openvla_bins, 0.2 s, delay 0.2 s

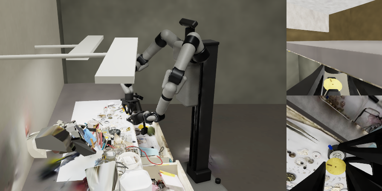R -93 112 1963, -2 97 24, 69 19 -70, 29. L -82 152 1960, -72 14 68, -64 26 -72, 32. Camera 828, 0 -94 -34

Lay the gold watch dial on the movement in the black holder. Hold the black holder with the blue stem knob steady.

128 130 128 128 128 128 54 128 128 128 128 128 128 79
